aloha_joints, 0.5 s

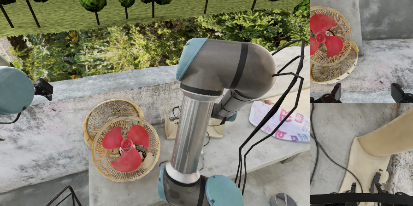R joints 58 -67 125 -158 -80 47, 533 -370 184, 24 5 -97, 95 21 24, 35. L joints 72 -125 113 -103 -82 -17, 374 307 600, 44 0 -90, -1 100 0, 88. Camera -121 -1 937, 74 -17 -65, -23 -97 0
[1.263, -2.189, 1.971, -1.791, -1.440, -0.292, 1.00, 1.015, -1.172, 2.184, -2.758, -1.404, 0.816, 0.40]

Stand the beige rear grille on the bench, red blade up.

[1.263, -2.189, 1.971, -1.791, -1.440, -0.292, 1.00, 0.936, -1.451, 2.306, -2.567, -1.323, 0.458, 0.45]
